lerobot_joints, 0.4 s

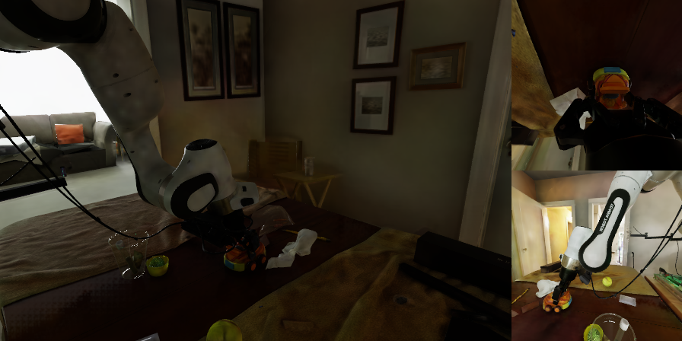R joints 16 41 -3 -116 9 179 -2, 663 133 40, 37 6 -93, -15 99 0, 68. Camera 202 -444 480, 64 72 -27, 75 -66 1
{"j1.pos": 15.8, "j2.pos": 40.7, "j3.pos": -2.9, "j4.pos": -116.4, "j5.pos": 9.1, "j6.pos": 178.8, "j7.pos": -2.2, "grip.pos": 76}

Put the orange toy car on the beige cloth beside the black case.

{"j1.pos": 16.5, "j2.pos": 34.8, "j3.pos": -3.8, "j4.pos": -118.4, "j5.pos": 8.8, "j6.pos": 174.7, "j7.pos": -2.0, "grip.pos": 45}
